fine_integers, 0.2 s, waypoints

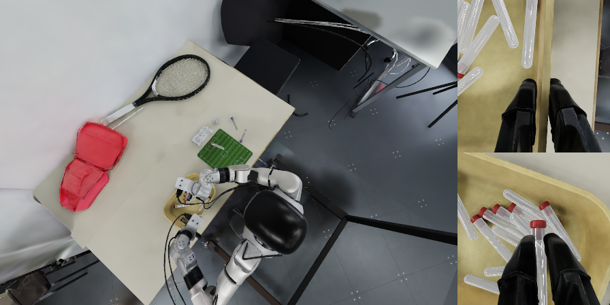R 315 101 78, 41 18 -90, 36 -93 -3, 10. L 210 190 50, 12 -54 -83, -99 -8 -9, 5. Camera 162 23 880, 15 -19 -97, -79 -61 0
31462,10135,7777,-29086,-5279,-6745,1023,21007,19036,4960,19782,-18778,6877,514

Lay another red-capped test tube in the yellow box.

30622,11393,3940,-29361,-5438,-6724,0,21019,19023,4975,19782,-18773,6894,0
